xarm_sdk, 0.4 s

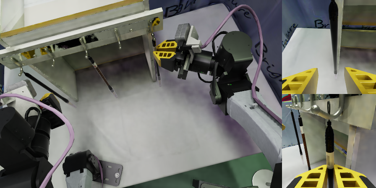R 333 55 267, 11 99 0, 99 -11 0, 7. L 153 333 259, 72 51 -48, 56 -83 -4, 32. Camera 60 -6 719, 31 17 -93, 20 -97 -11
right.set_servo_cartesian([332.8, 55.4, 266.6, -161.0, -89.9, 64.8])
right.set_gripper_position(65)
left.set_servo_cartesian([153.0, 332.6, 259.4, -174.7, -61.2, 29.2])
left.set_gripper_position(289)

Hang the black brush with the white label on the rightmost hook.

right.set_servo_cartesian([329.5, 54.5, 261.4, -73.4, -89.3, -22.4])
right.set_gripper_position(0)
left.set_servo_cartesian([152.9, 332.6, 259.4, -174.7, -61.1, 29.3])
left.set_gripper_position(285)
